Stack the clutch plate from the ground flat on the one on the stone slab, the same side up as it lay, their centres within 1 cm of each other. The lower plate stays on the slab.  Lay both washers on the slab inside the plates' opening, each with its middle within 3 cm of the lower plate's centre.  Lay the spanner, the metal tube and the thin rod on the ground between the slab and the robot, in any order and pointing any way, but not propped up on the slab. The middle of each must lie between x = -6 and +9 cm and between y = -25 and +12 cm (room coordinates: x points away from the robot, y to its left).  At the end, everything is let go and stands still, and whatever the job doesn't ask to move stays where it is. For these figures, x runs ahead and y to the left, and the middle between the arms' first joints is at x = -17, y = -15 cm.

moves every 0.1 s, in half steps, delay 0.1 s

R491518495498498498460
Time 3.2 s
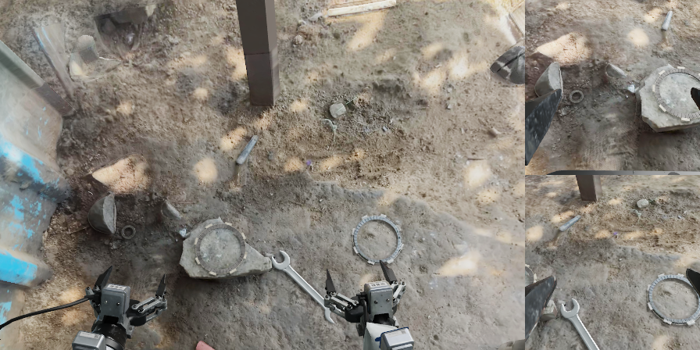C573 R542742284486556581599503515102e572668139 L441746280513561578599500483102e413667140

R483534490494494497460
R472558481483484492460
R465570478472476487464
R461572480470472483475e553536558
R460570485472470483487e552540568
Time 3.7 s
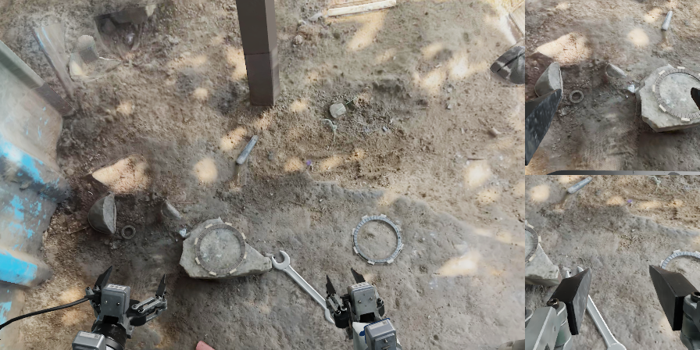C573 R537755279481569569596499527045e577672145 L441746280513561578599500483102e413667140

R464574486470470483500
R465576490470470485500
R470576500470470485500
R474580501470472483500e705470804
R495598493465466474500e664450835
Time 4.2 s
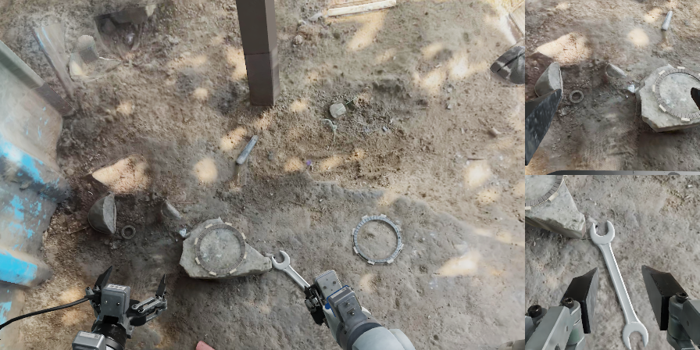C573 R524772277474585545587500550037e593680172 L441746280513561578599500483102e413667140

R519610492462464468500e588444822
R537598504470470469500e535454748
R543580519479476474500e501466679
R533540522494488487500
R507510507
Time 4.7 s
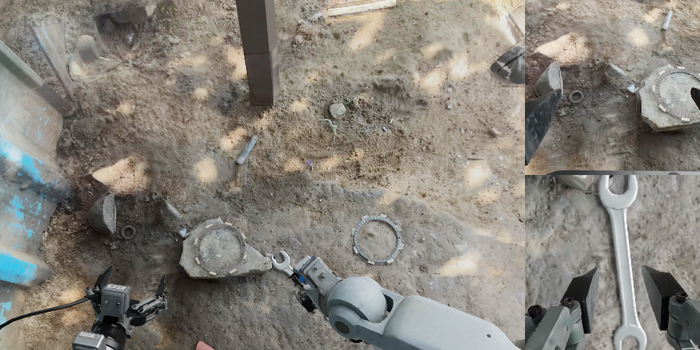C573 R524791276481596520575501567037e610673224 L441746280513561578599500483102e413667140

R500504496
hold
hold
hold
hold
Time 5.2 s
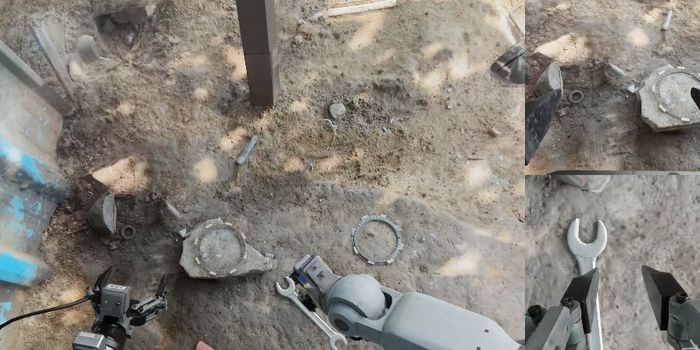C573 R525792276482596519574500567037e610673226 L441746280513561578599500483102e413667140

hold
R503500488
R503500475
R507500459500498498500
R507500453e516478512
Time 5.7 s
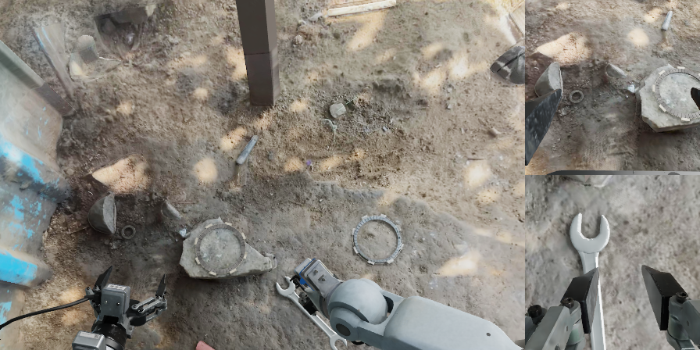C573 R525792274482596520574500567037e610672226 L441746280513561578599500483102e413667140

R505500455498496500500e514474520
R506498467
R504498483
R499498494
hold
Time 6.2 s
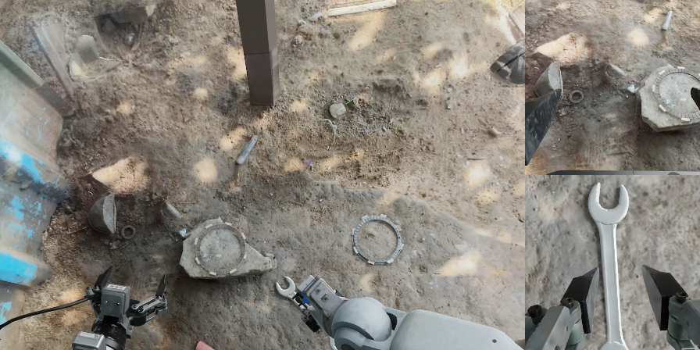C573 R526792266482596519573501569037e613669227 L441746280513561578599500483102e413667140

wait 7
R501504494
R503508490
R503512490
R505512489e499490522
R505512489e499488528
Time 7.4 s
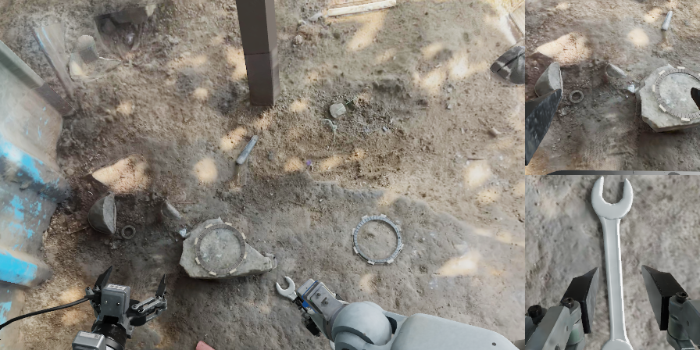C573 R526794264481596519573501569037e613669226 L441746280513561578599500483102e413667140

R505512493
R505512493
R503510494
R502514496e494496521
R500516498e491496527
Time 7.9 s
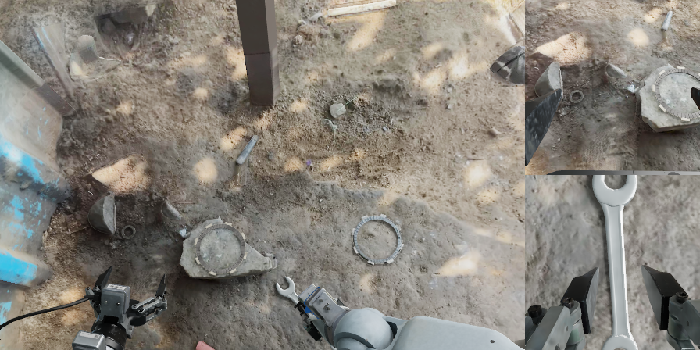C573 R527796262481597519573501569037e613668229 L441746280513561578599500483102e413667140

R501516506
R501516506
R500516502
R500512500
R500510500e494498519
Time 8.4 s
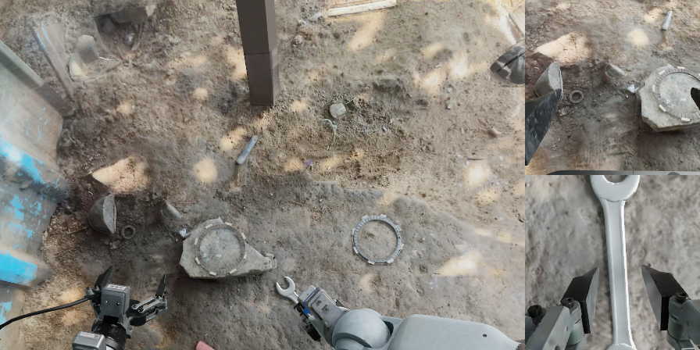C573 R527800262482597519573500569037e611668233 L441746280513561578599500483102e413667140

R498512500e493496523
R501510506
R502508504
R500508504
R498508502
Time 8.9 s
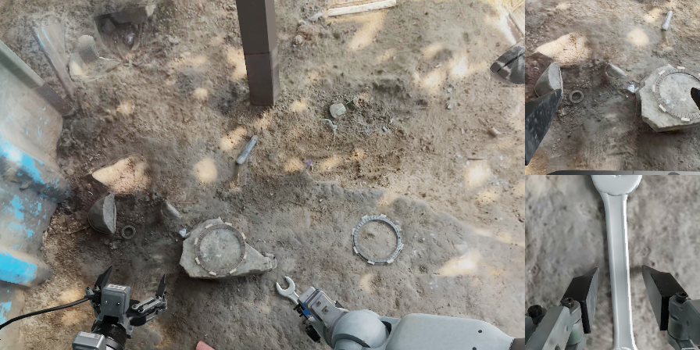C573 R527802261482597519573500569037e610668236 L441746280513561578599500483101e413667140

R498510502
R500510500e492498517
R500510500e492496519
R500500500
R500500500
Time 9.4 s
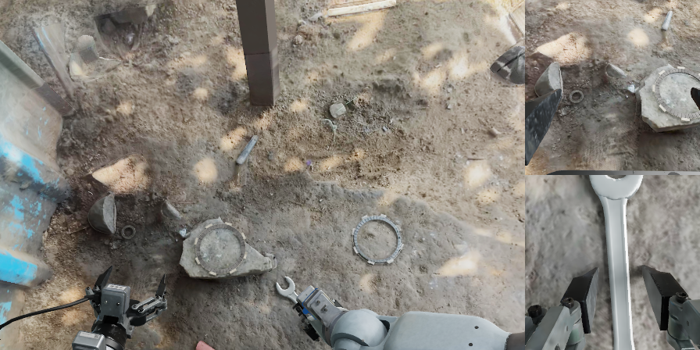C573 R527803262481596519573500569037e609668237 L441746280513561578599500483101e413667140

hold
R498500504
hold
R498500504502500502463
R500502504502500502463
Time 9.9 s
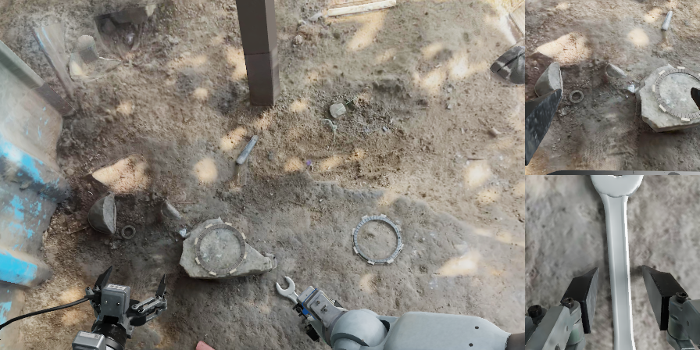C573 R527803262481596519572500569031e609668237 L441746280513561578599500483101e413667140

R502502500500500500475
R504502500500500500485
R504502500500500500485
R504502498500500500485
R504502498
R504502500
R504502500
R504502498
R504502498
R504502500
R504502500
R504502498
R504502498
R504502500
R504502500
R504502498
R504502498
R504502500
R504502500
R504502498
R504502498
R504502500
R504502500
R504502498
R504502498
R500486496
R495468495
R479446488
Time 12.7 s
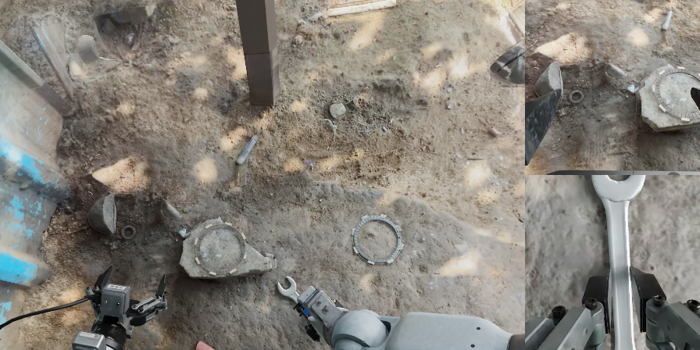C573 R527801262481596519572500569016e609668237 L441746280513561578599500483101e413667140

R463432490
R431444476
R409462464
R404496457e446548520
R419526459e440550521
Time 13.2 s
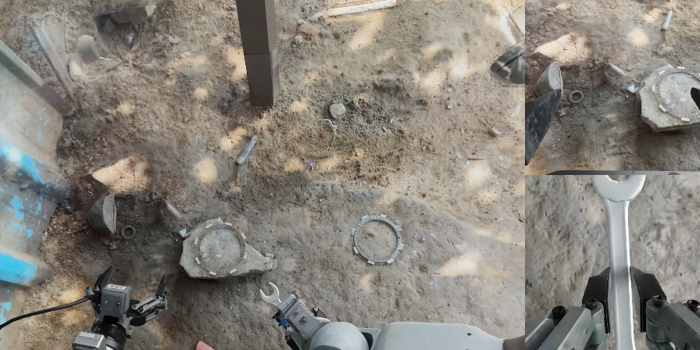C573 R514790256481596520573500569016e607670237 L441746280513561578599500483101e413667140

R453548475
R478556484
R493548493
R497538494
R498520498
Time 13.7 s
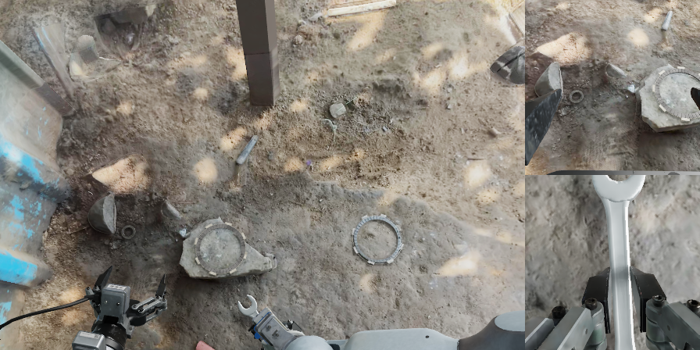C573 R504800252481596520572500569016e597679240 L441746280513561578599500483101e413667140

R500508498e493500509
Re495498511
hold
hold
hold
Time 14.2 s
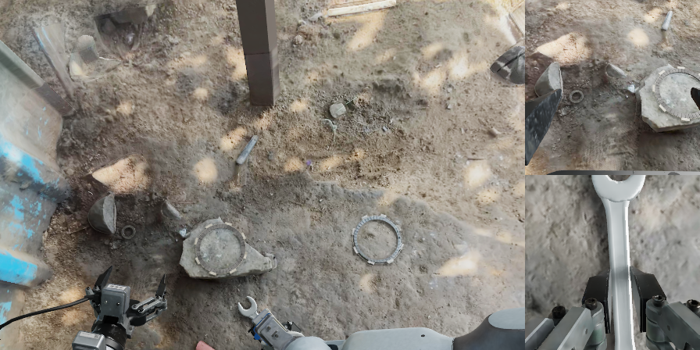C573 R504802251481596519572500569016e595679241 L441746280513561578599500483101e413667140

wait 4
R500500500500500500514
R500500500500500500514
R500500500500500500511
hold
hold
hold
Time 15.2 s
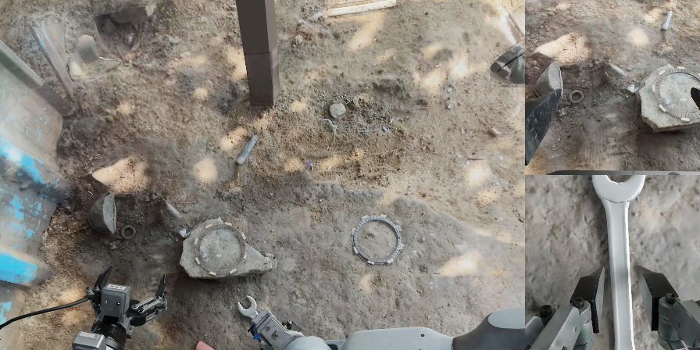C573 R504802251481596520572500569028e596679241 L441746280513561578599500483101e413667140

hold
R503482508
R504464516
R508442535500502500500
R510428551
R516426583504504502500
R520432604504506504500
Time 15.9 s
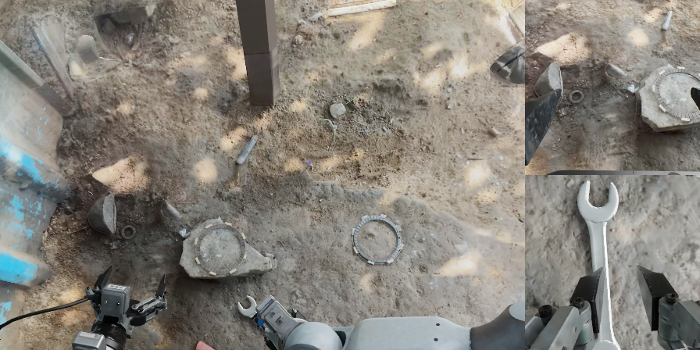C573 R506791259482596519573500568028e600673244 L441746280513561578599500483101e413667140

R527456626502508502500e516444547
R530476639504508502500e504450552
R538490649506508499500
R541498640504510500500
R539498644504510500500
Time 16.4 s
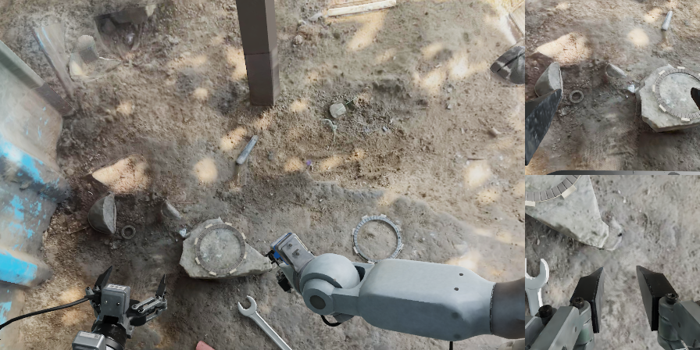C573 R513783289481596522578501563028e603662253 L441746280513561578599500483101e413667140

R541498644502510500500e481470546
R541498644504510500500e476470549
R543498646504510500500
R539510630502508500500
R541518622504508500500
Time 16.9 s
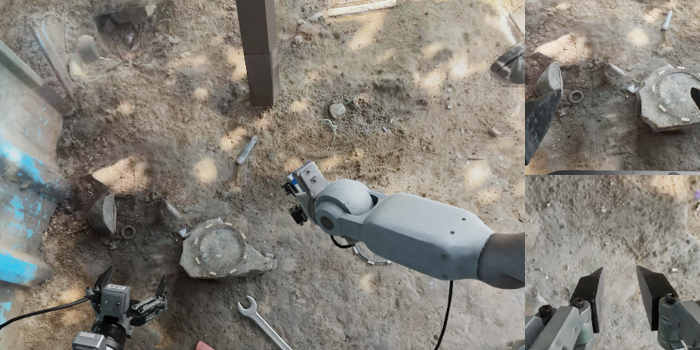C573 R521783323481595525582501557028e597657263 L441746280513561578599500483101e413667140

R534534597502508498500
R529544575502506498500e446506535
R522546550e451506528
R524544531
R516526514
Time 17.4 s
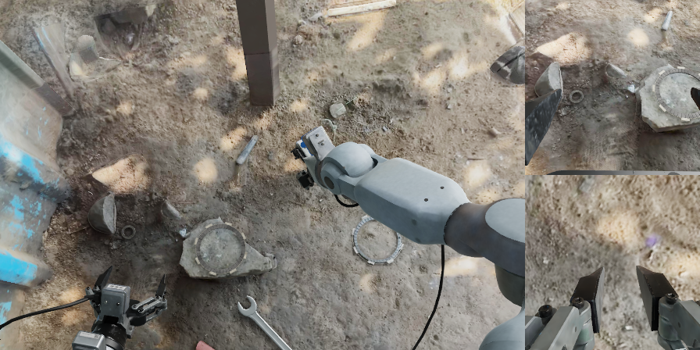C573 R526792343482595527584501554028e585658271 L441746280513561578599500483101e413667140

R508512501
R504504498
R500504498
R500504496
R500504496
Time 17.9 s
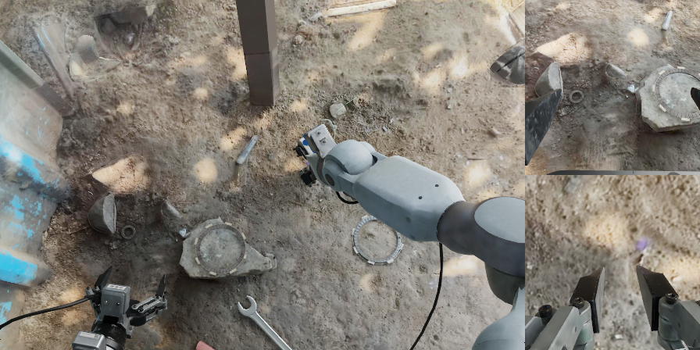C573 R527794344483595527584500554028e583659271 L441746280513561578599500483101e413667140

R500504496
R502502496
R502502496
R500502496
R500502496
R500502496
R500502496
R502502496
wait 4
R502506500
R502512502
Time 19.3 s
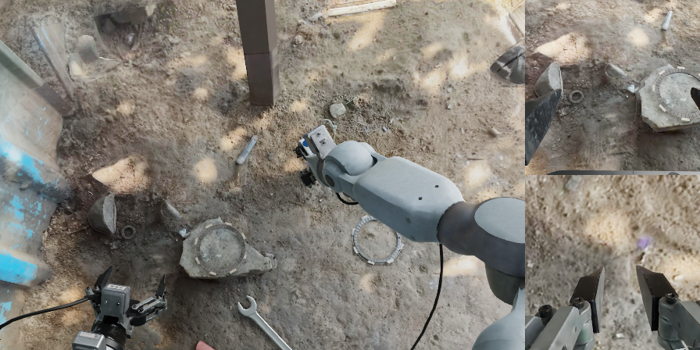C573 R527794344483595527584500554028e583660271 L441746280513561578599500483101e413667140

R504516504
R502510504
R502510504
R500512504e485496510
R500514502e485496512
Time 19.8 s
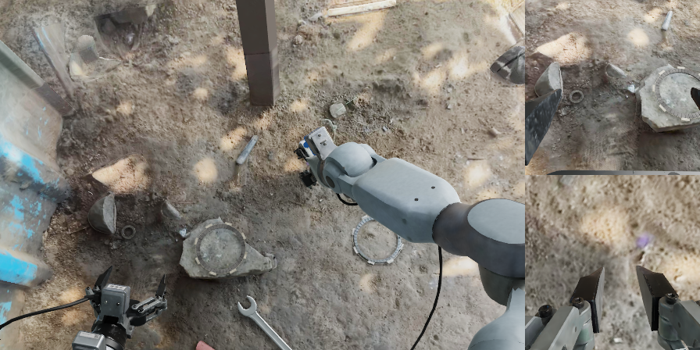C573 R527797344482595527584501554028e581661271 L441746280513561578599500483101e413667140

R504512504
R505510507
R501512506
R500512502
R500512502
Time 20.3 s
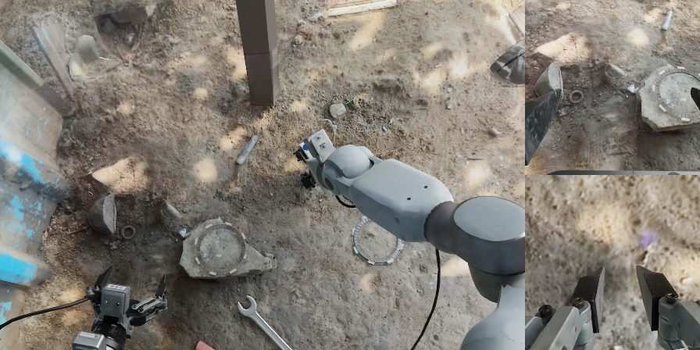C573 R527800344483595527584500554028e578662272 L441746280513561578599500483101e413667140

R502510502
R500508502
R500504502e491496507
R500504502e491494509
R501502506
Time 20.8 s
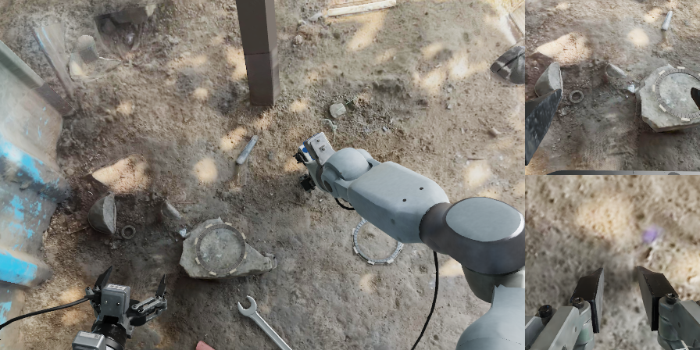C573 R527803343482595527584501554028e576663273 L441746280513561578599500483101e413667140

R500500500
R500500500
hold
hold
hold
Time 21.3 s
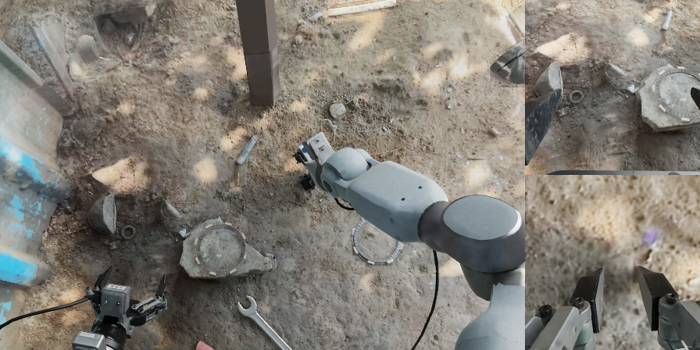C573 R527803344483595527584500554028e576662273 L441746280513561578599500483101e413667140

R502506504498500500472
R502510504498502500472
R502508500500502498482
R502506498
R502506496
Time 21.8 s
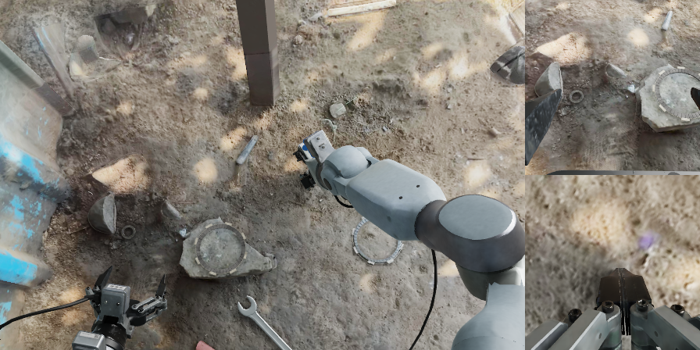C573 R527803345483595527585500553002e575663273 L441746280513561578599500483101e413667140

R502504496
R500500500
R500500500
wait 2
R499482492
R498464484
R491438473
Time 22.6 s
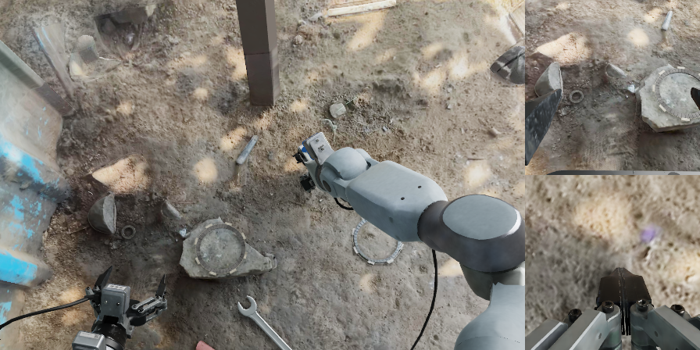C573 R528802343484595526585500553002e577661273 L441746280513561578599500483101e413667140

R482424464
R470422433
R465424407500496504499
R460450380498494504499
R456472368498494504499
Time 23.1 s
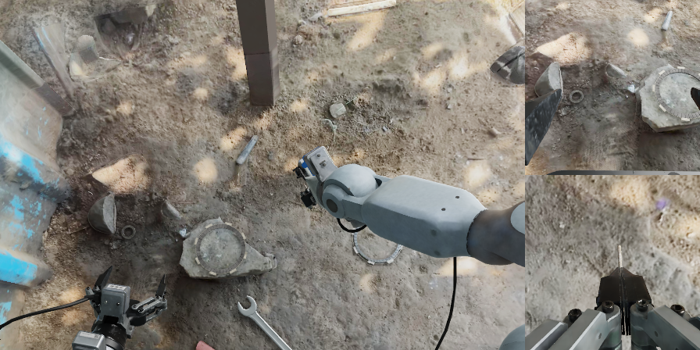C573 R526786328485595527585498553002e593652269 L441746280513561578599500483101e413667140

R457488360
R463498353
R465500355
R465498355498496502499
R468508361e514544452
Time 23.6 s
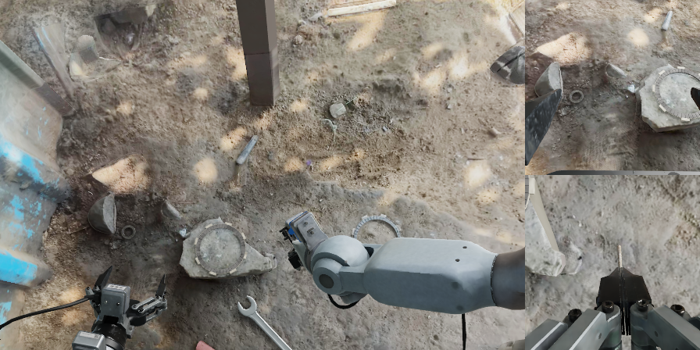C573 R518783295483595527584499555002e601655261 L441746280513561578599500483101e413667140

R468518363e508554449
R473542386
R478558412498498502499
R492568447
R500568466
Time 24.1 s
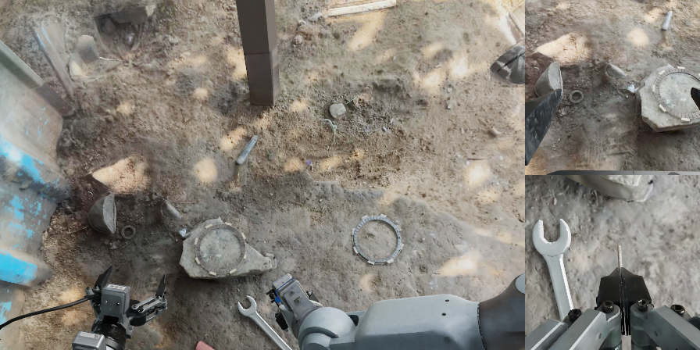C573 R512792267481595526583501556002e600666252 L441746280513561578599500483101e413667140

R500554486
R501542490e488526481
R502522498e498516484
R500508500
R496500504
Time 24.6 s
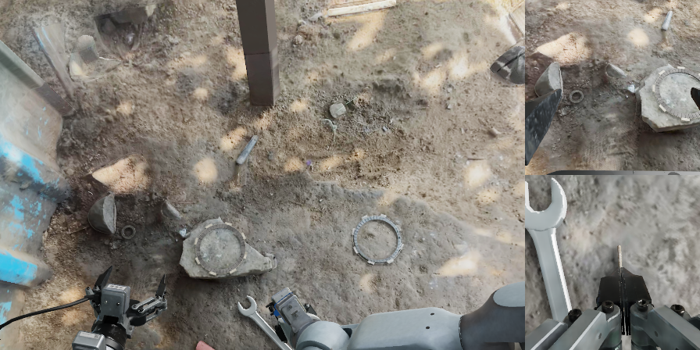C573 R512803263482595526583500556002e596673249 L441746280513561578599500483101e413667140

R498500504
R498498504
R498498504
R498498504
R498498504
R498500504
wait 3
R500500502500500500531
R500500502500500500531
R500500502500500500524
R500500502500500500507
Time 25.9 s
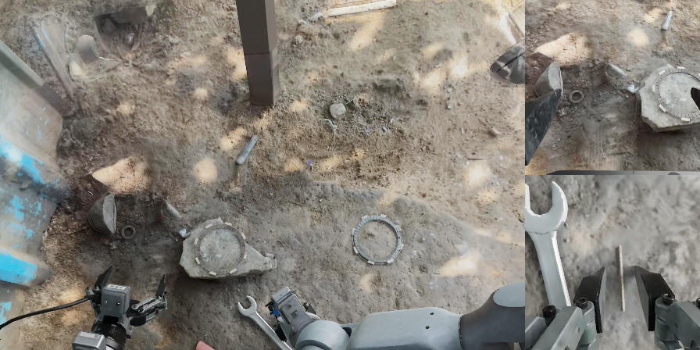C573 R512803263482595526583500556027e597673249 L441746280513561578599500483101e413667140

hold
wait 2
R507482511
R514466520
R525446539500506502500
R530436551502508502500
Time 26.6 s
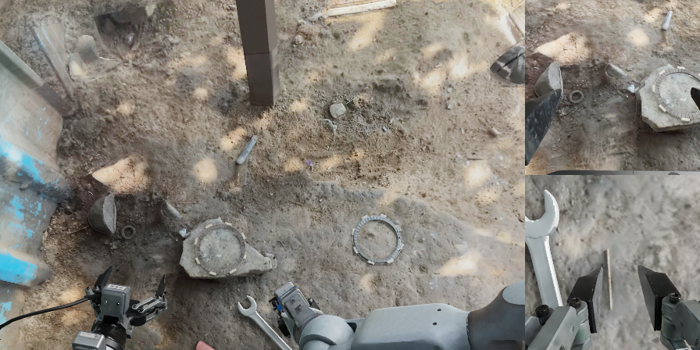C573 R514799266483595526583500556031e599669250 L441746280513561578599500483101e413667140

R548442581504512502500
R560452598502516502500
R574472616504520502500e538466481
R577488622506520501500e530480478
R584498619504522502500
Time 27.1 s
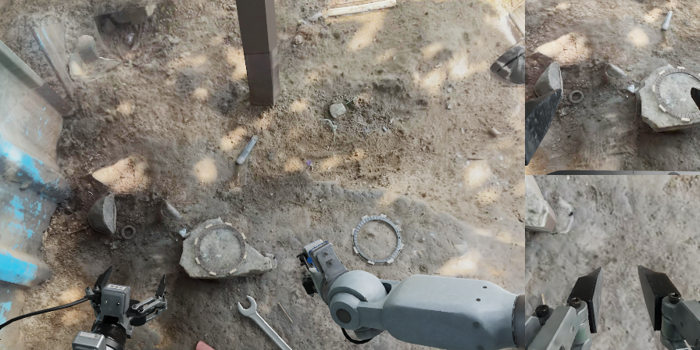C573 R529788289485594530589500545031e609659249 L441746280513561578599500483101e413667140

R586500617504522502500
R587496623506520499500
R587498621504520500500
R582500615504520500500e493506505
R577502610504520500500e489512505
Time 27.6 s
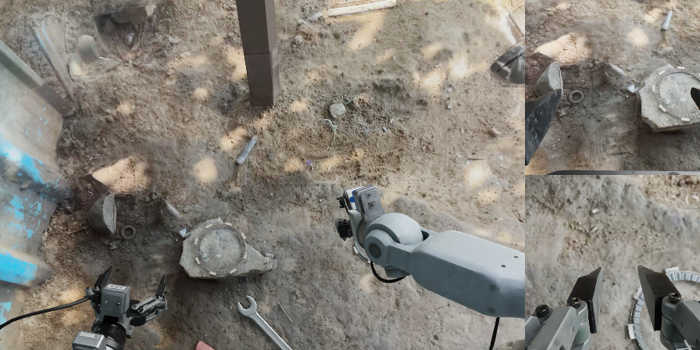C573 R550788317489593534596501528031e611656249 L441746280513561578599500483101e413667140

R563512587504516500500
R555520572502514500500
R538524552502510500500
R529526541502506500500
R514518520
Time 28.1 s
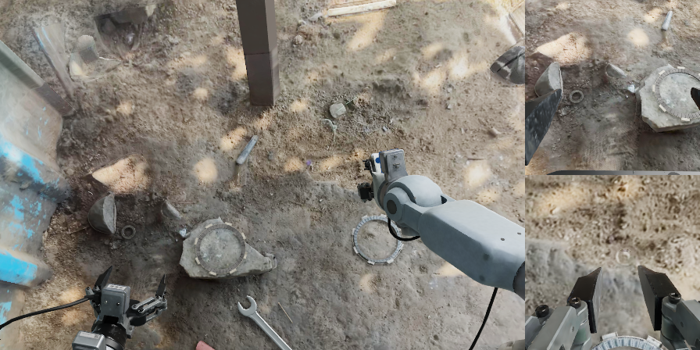C573 R563792336493593537599501517031e606659252 L441746280513561578599500483101e413667140

R507508505
hold
R496502496
R496502496
R496502496
R496500498
R496500498
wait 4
